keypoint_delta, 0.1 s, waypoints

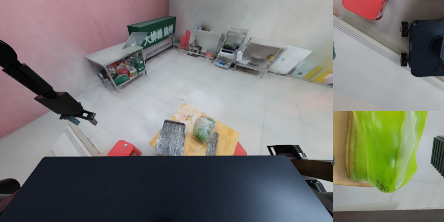R 394 970 -35, 51 85 -13, 82 -53 -21, 80. L -425 439 255, 0 100 -1, 100 0 -2, 84. Base. Camera 1035, 0 79 61, 100 0 0

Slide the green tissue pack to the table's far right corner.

R475475507496502502504497500 L500500500 B500500500
